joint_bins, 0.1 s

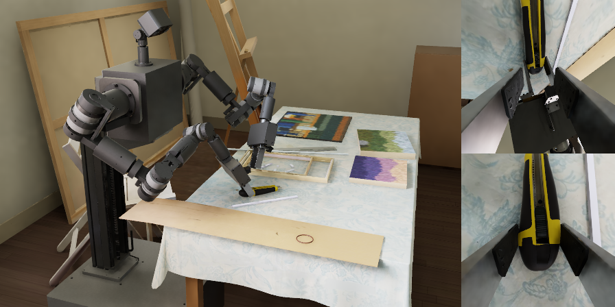R joints 144 -102 12 82 30 -79 -136, 401 24 22, 39 35 -85, 67 -74 0, 46. L joints -137 -92 140 -89 -55 93 -105, 416 73 110, -5 -49 -87, 64 -68 34, 36. Camera 951 -1677 823, -32 88 -34, 94 34 0

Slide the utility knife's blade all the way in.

128 128 128 128 128 128 128 204 128 128 128 128 128 128 128 107
